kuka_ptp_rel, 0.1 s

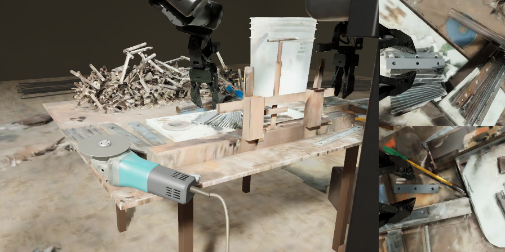R joints 10 -60 15 -97 19 33 61, 293 -488 83, 1 0 -100, 93 -37 0, 45. L joints -40 18 -58 -82 22 70 -16, 452 35 66, 18 -26 -95, -82 -57 0, 43. Camera -516 678 350, 83 -48 -29, -51 -86 0

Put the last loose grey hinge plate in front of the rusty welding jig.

R: GRIP(46.1)
L: PTP_REL {A1 -0.02, A2 -0.64, A3 -0.35, A4 1.75, A5 -0.36, A6 -1.29, A7 -0.13}
L: GRIP(43.6)
